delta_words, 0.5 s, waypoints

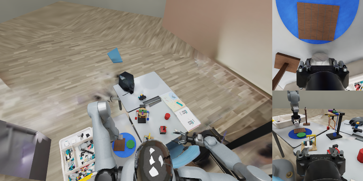R 345 1131 395, -85 43 32, 35 -1 94, 73. L -262 1256 355, -32 95 -3, 7 -1 -100, 57. Camera 1292, 1 77 64, 100 -1 0

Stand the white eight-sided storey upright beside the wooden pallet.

R right 0 tipaway 0 open 1 L right 19 up 45 away 43 tipaway 1 cw 14 tipright 2 close 41
